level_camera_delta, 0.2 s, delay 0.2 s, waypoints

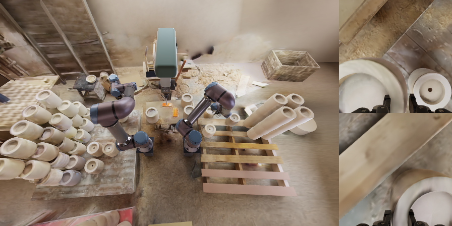R 589 1368 825, 0 100 0, -71 0 70, 25. L -488 1064 810, -1 100 0, -70 0 -71, 28. Camera 1403, 0 86 52, 100 0 0

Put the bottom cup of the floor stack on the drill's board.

R500499500500500500475 L663477501500501500473
